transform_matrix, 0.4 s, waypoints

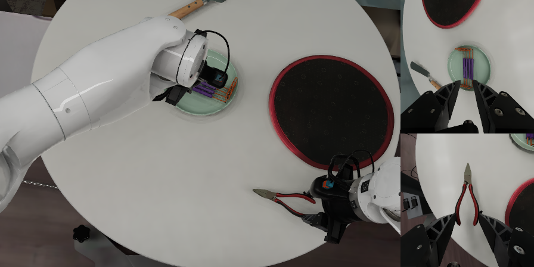R 300 -255 74, 11 32 -94, 95 -32 0, 47. L 568 -26 132, 37 -17 -91, -82 39 -41, 25. Camera 148 0 865, 36 -5 -93, -2 -100 5
right matrix: 0.302 0.947 0.106 0.300 0.891 -0.320 0.323 -0.255 0.340 -0.003 -0.940 0.074; gripper: 0.047
left matrix: -0.431 -0.825 0.366 0.568 -0.903 0.394 -0.173 -0.026 -0.001 -0.405 -0.914 0.132; gripper: 0.025

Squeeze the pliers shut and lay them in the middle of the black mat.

right matrix: 0.376 0.916 0.138 0.351 0.862 -0.400 0.312 -0.292 0.341 0.002 -0.940 0.075; gripper: 0.002
left matrix: -0.430 -0.826 0.365 0.568 -0.903 0.394 -0.172 -0.025 -0.001 -0.404 -0.915 0.132; gripper: 0.026
